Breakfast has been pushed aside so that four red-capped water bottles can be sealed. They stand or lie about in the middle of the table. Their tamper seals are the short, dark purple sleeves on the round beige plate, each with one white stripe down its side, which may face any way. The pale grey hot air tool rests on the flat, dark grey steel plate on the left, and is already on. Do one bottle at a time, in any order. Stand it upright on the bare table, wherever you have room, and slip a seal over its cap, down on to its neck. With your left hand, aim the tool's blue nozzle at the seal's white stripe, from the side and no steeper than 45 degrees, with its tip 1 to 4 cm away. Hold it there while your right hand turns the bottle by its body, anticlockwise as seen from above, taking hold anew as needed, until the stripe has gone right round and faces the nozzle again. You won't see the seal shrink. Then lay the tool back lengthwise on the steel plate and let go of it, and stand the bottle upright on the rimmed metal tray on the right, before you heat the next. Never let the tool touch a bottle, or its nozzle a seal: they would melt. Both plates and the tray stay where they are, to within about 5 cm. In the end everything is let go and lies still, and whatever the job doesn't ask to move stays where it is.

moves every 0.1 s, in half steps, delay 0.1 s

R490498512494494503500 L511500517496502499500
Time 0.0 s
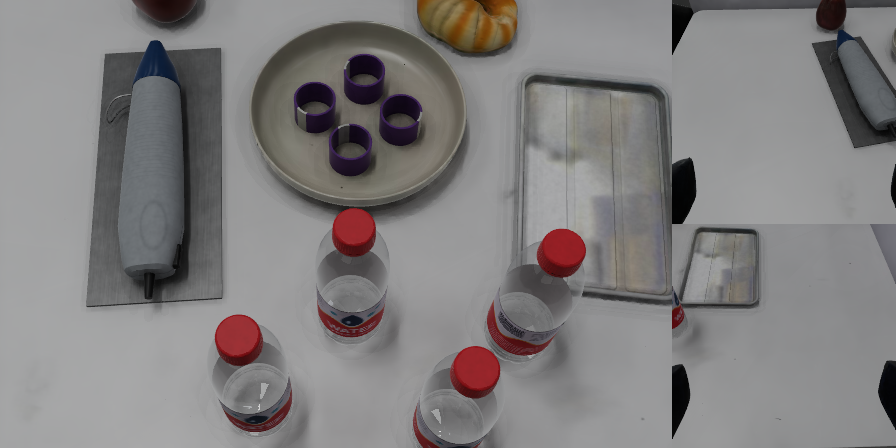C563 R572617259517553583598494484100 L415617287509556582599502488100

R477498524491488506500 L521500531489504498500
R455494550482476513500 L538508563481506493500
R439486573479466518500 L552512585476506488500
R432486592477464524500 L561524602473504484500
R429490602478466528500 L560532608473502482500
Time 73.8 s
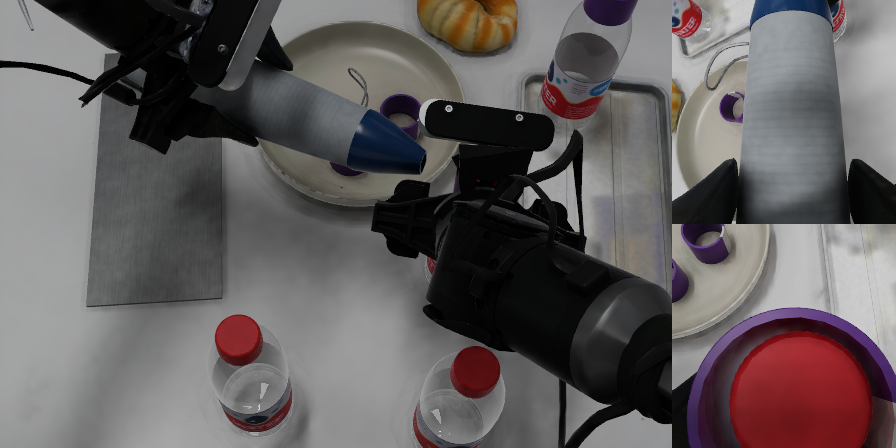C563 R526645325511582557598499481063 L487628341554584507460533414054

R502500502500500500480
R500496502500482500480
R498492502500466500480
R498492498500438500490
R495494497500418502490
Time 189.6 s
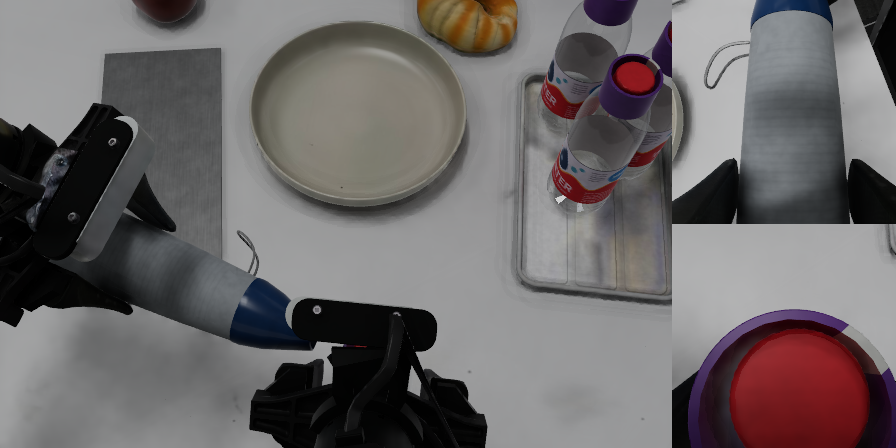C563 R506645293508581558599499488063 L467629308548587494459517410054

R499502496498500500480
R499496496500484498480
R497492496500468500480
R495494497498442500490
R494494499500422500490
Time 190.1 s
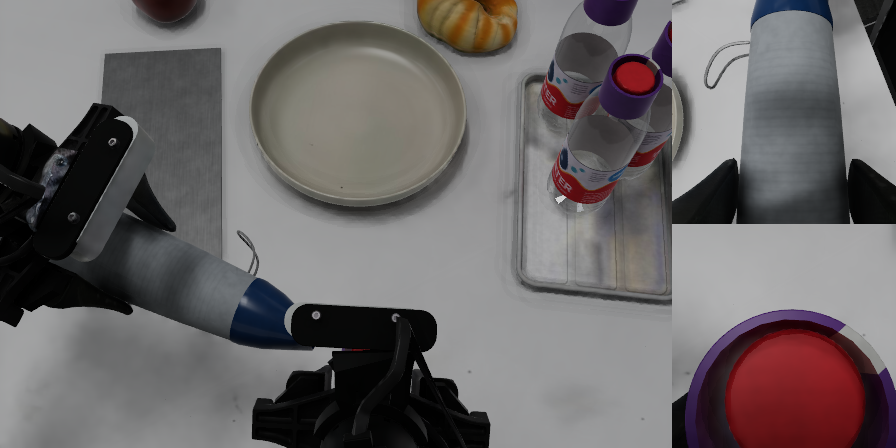C563 R506645292503582558600499497056 L467629308548587494459517410054

R492494499502404500490
R488494498502394502490
R487498492498406502490
R483494493503418504490
R488498488501434504490
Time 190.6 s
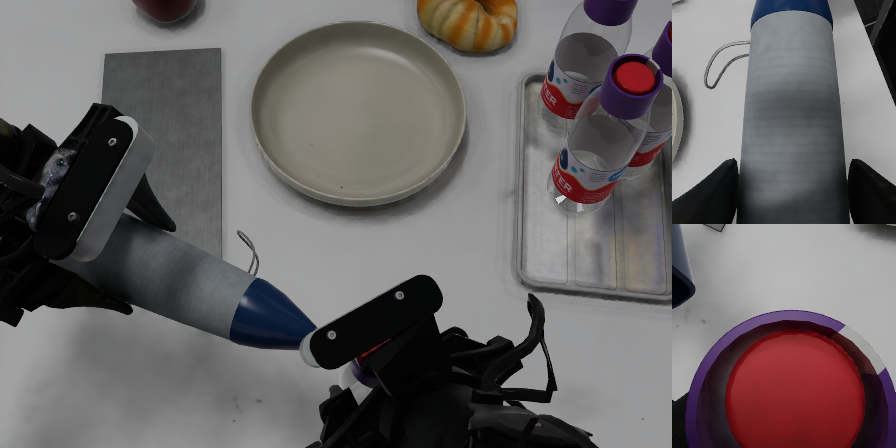C563 R506645293472583547584498554056 L467629308548587494459517410054

R488500488503444504490
R489496492503454508490
R493500493501452504490
R493498495503450506490
R491496493503426506490
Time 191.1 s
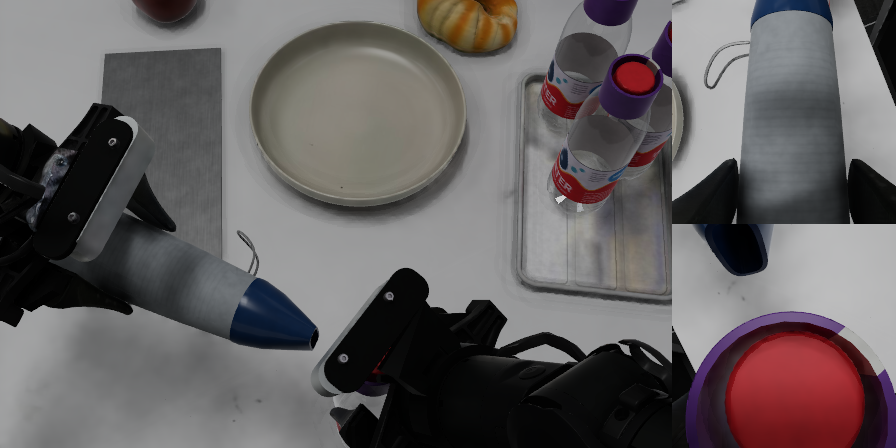C563 R504645291454583532557500582056 L467629308548587494459517410054

R491496491501408504490
R488496490501394504490
R490496485501394506490
R493496483499402504490
R497498482497414505490
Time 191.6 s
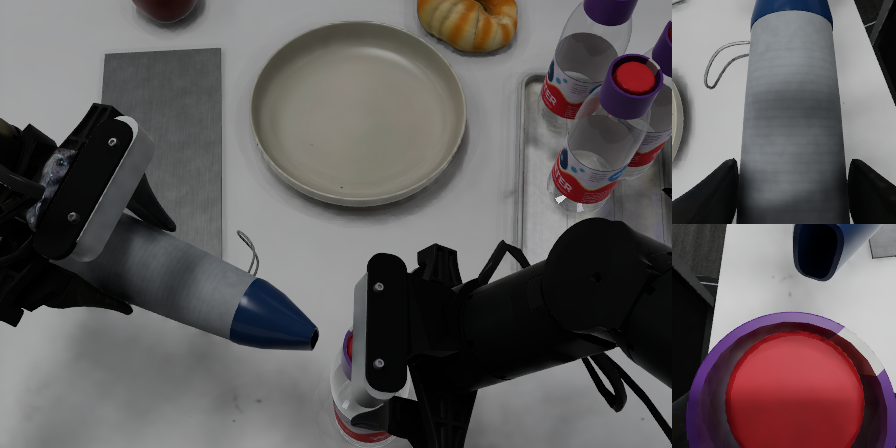C563 R503645292443582499498500600056 L467629308548587494459517410054

R499498482496424503490
R501498484498442502490
R503498483498456500490
R504498485496474501490
R502498488496486501490
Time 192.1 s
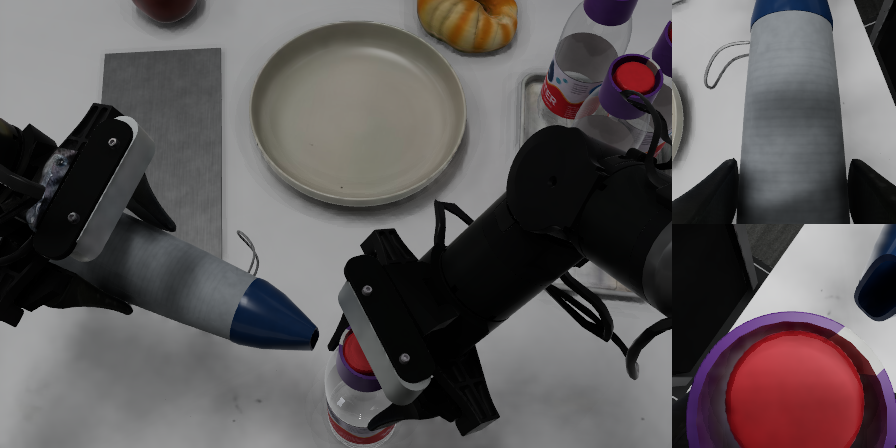C563 R503645291448582475456500590056 L467629308548587494459517410054

R502498489496494501530
R502500489496496501530
R500500490496496501522
R501500494
R501502496
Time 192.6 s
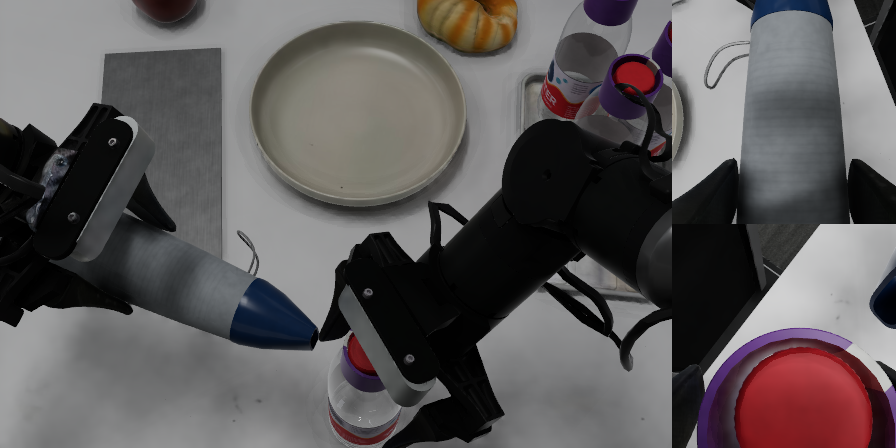C563 R503644290449581471453501588085 L467629308548587494459517410054

R499502496
R499500496
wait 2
R500502502500502500500 L485500508
R501504506500506500500 L468502517500496500490
R501502504500506500460 L466512526498480502490
R501502504500506500460 L470522529499464504490
R501502504500506500465 L483536533498436502490
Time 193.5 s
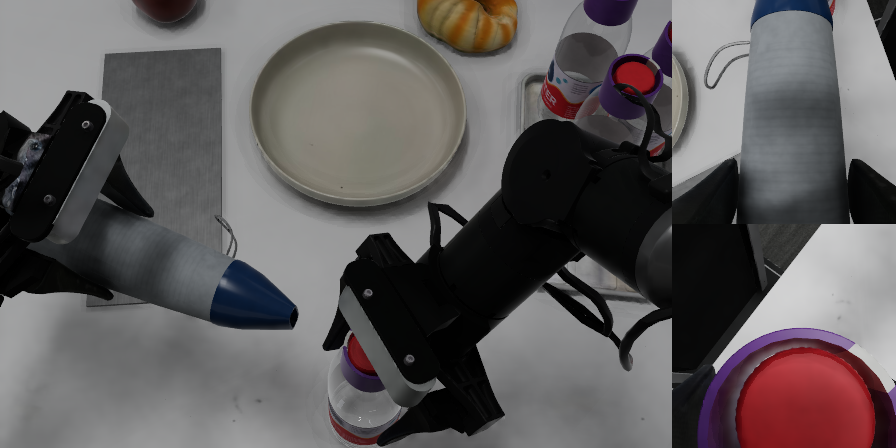C563 R503645290449581471453502588063 L463629311548587497465516408054

R502504502500504500480 L490546540500414502490
R501472504503506504480 L495546543502402498490
R501442506505510507480 L498542541503402493490
R525442530513534506490 L499536545499408494490
R545448552521554505490 L498532551494416499490
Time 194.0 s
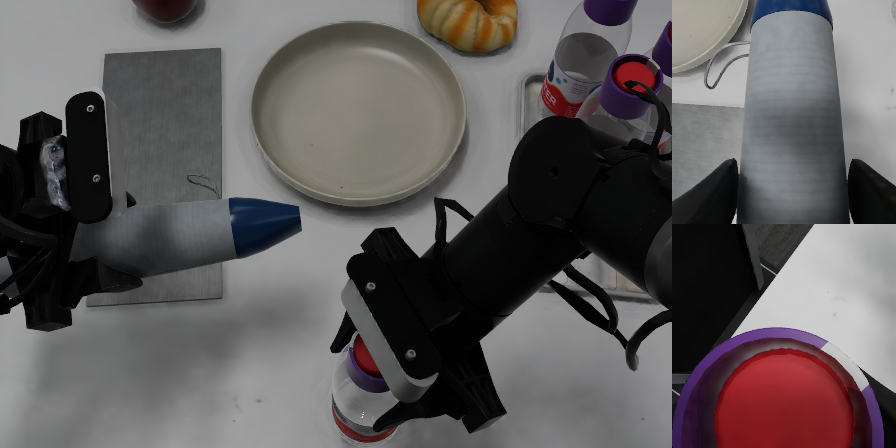C563 R504642291448581474457501590056 L461638317542588522522514403054

R575460567523576502490 L496530561488418502490
R593468574523586502490 L493534572484418503490
R607468576519588503490 L493532582488414502490
R616468577515584506490 L494528588492414501490
R617464574501572508490 L494530590498414498490
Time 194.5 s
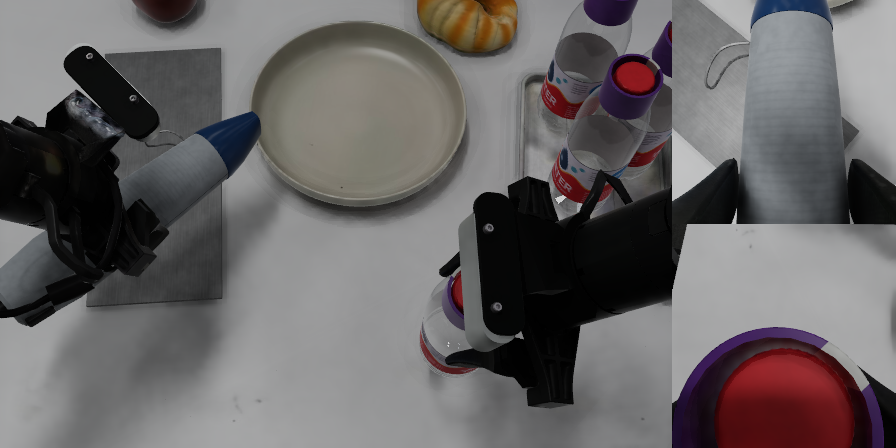C563 R522637303446584511505490599056 L459645328522592531574505433054

R616462569492560511490 L492532588502416498490
R617458574488552512490 L492538586507418495490
R618460578488548512490 L493540586511422494490
R609460588494550511490 L498548573513436494490
R602458593502550510490 L502556562515448494490
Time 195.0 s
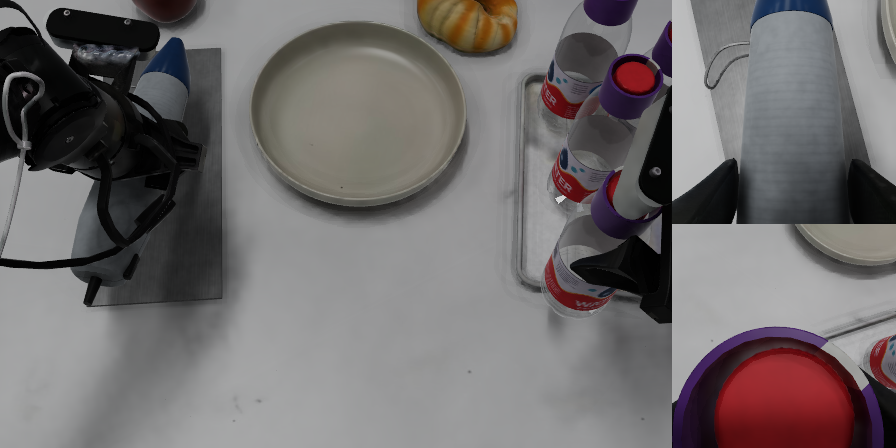C563 R547633317451583526545499589056 L457653345501592539599504488054

R584460594511548506490 L505558542512470496490
R571462592519546503490 L508556527510486496490
R545484568517536503490 L513544516508500499490
R526500549515526504490 L512536510506506499490
R511512529511516504490 L511524502504508499490
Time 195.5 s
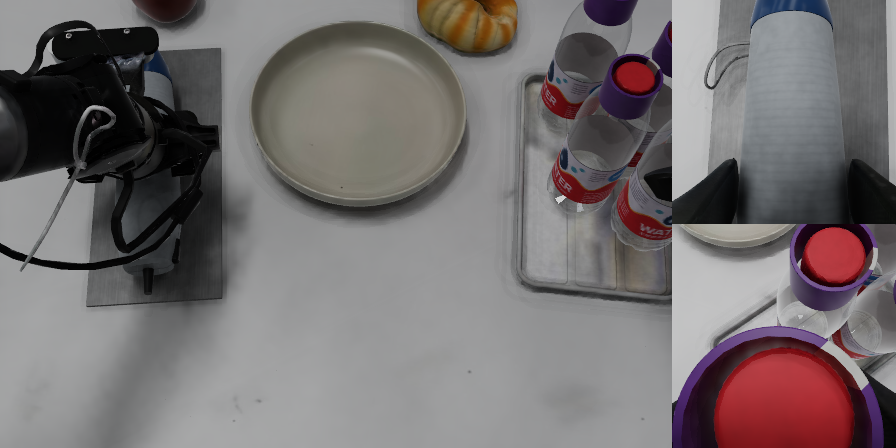C563 R562632332458582539568500573056 L456663351494590543599502510054

R504518515507510503490 L508514501502508502490
R504518512507506503490 L506508499502506502534
R504514512508506501490 L506506499502506502534
R504510514510504500490 L506506499502506502526
R504508514510506500490 L506508499500508502507
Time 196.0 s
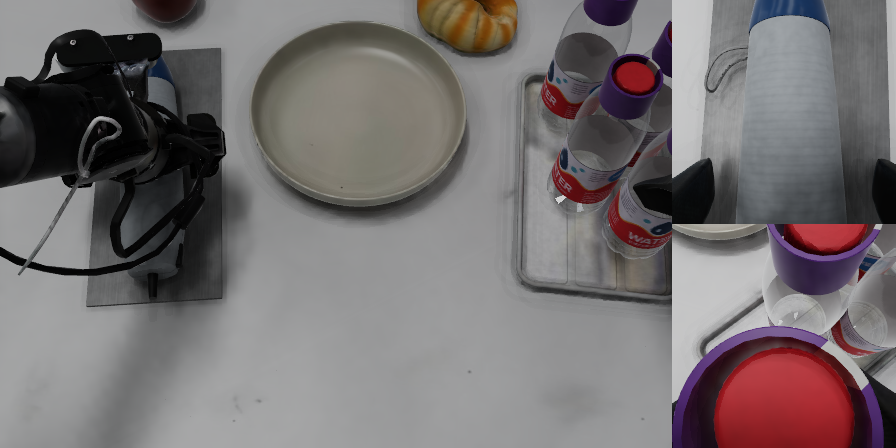C563 R563639332458581540570501571056 L456665352494590544599501510083

R504502514508506501490 L506490499500508502500
R504500514508506501490 L506474497500508502500
R503508504502502500490 L503452495500506502500
R501520494498500500490 L499440494
R501510494498500500523 L497438492499504504500
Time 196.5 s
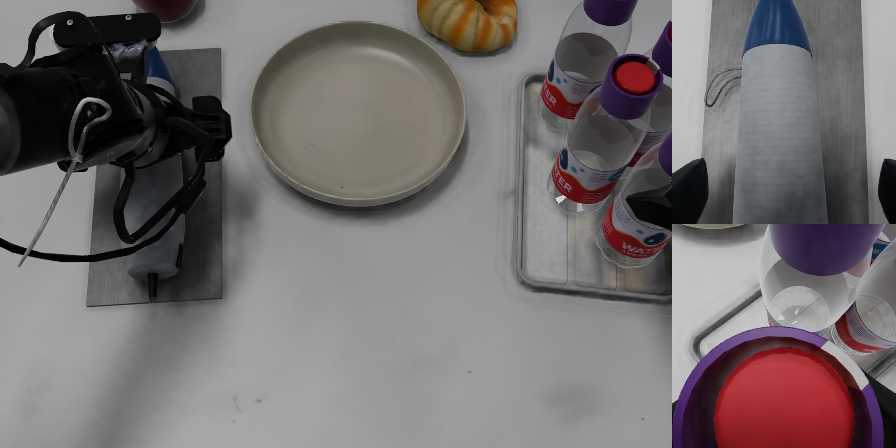C563 R563644332458582540570501571056 L458658353497589546600499508087

R499502496500498500523 L497438492497504507500
R502502498500500500517 L497454492497504507500
L498466490497504507500
R509486491 L498488490497504507500
R518468483 L501500494497506505500
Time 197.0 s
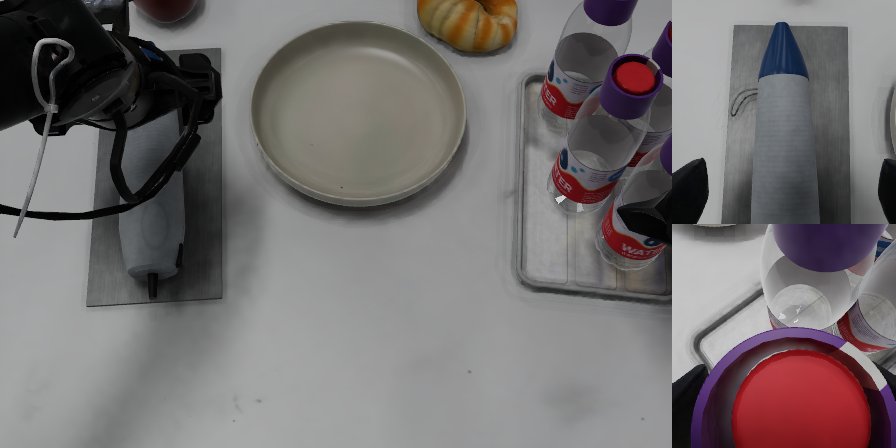C563 R563644332458582540570502571078 L457645353496589546600500509087

R528444473 L499508494499506504500
R533426468 L499510496499504504500
R535418468 L497510496
R535420466 L497512496
R528436471 L497512496499504504500
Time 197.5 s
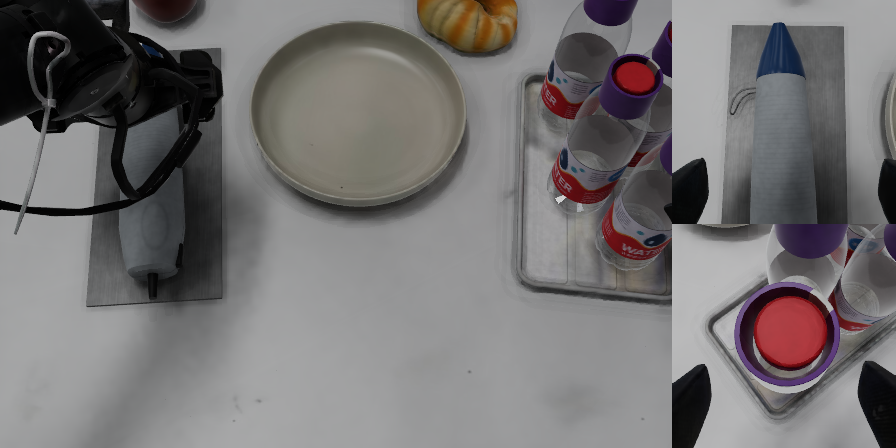C563 R568633327458582539570502572078 L458644352496589545600500508087

R523448476 L497512496499504504500
R512468486 L497512496499504504500
R507482493 L497512496499504504500
R504490497 L497512496499504504500
R504492499 L497512496499504504500
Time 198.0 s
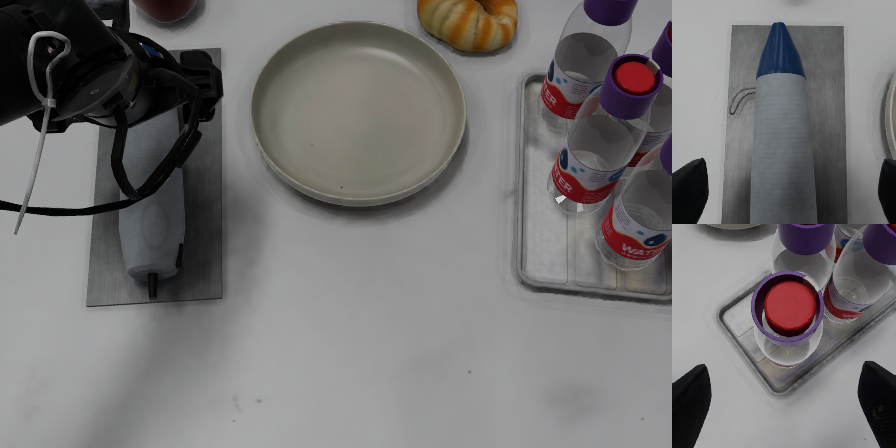C563 R571626323457582539570502572078 L458644352496589545600500508087

R504492499 L495512497499504506500
R504492499 L495512497499504506500
R502494500 L497510496
R502496500 L497510496
L497510496
L497510496
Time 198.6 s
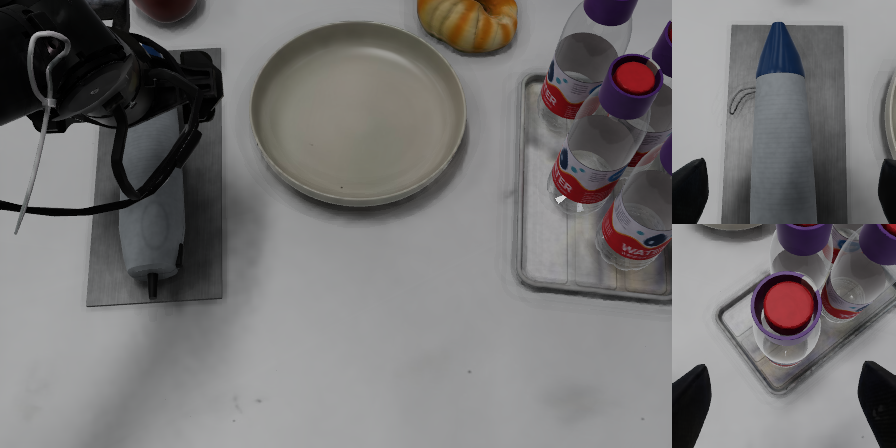C563 R572625323458582540570502571078 L458644352496589545600500508087

L497510496
L497510496
L495510497
L498510498
L498508498
L500506498
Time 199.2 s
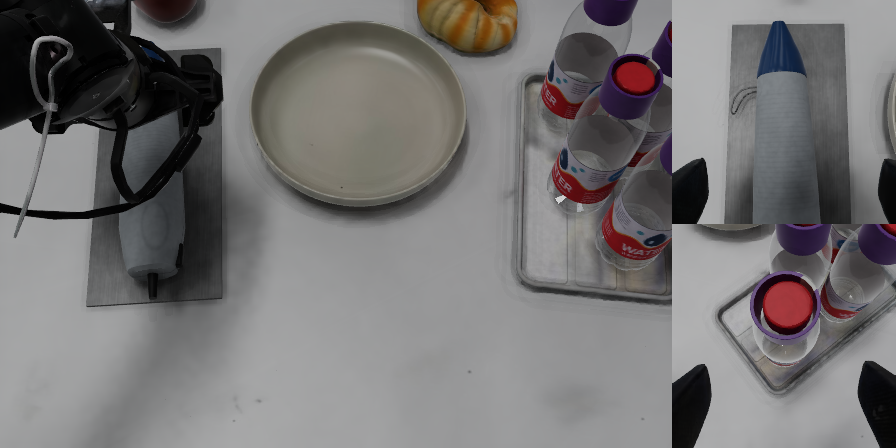C563 R572625323458582540570502571078 L457645352496589545600501507087

L500506498
L500506498
L498506500
L498506500
L498506500
L498506500
L498506500
L498504500
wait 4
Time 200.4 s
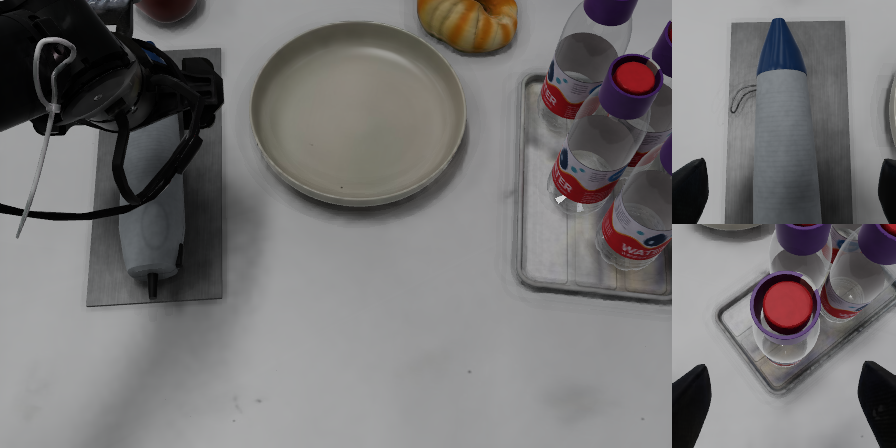C563 R572625323458582540570502571078 L457645352495589545600502507087

hold
hold
hold
hold
hold
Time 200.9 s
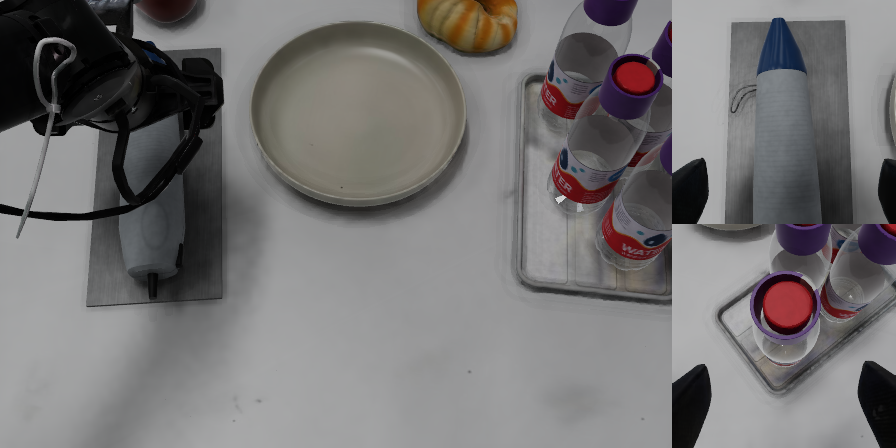C563 R572625323458582540570502571078 L457645352495589545600502507087

hold
hold
hold
hold
hold
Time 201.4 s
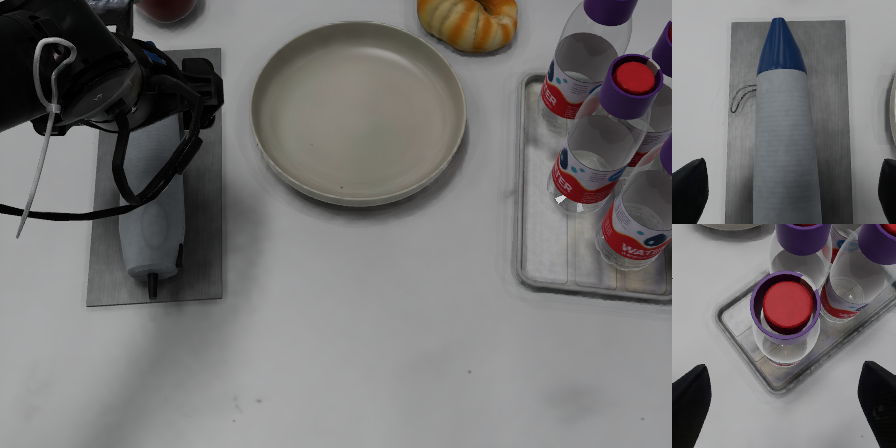C563 R572625323458582540570502571078 L457645352495589545600502507087

done
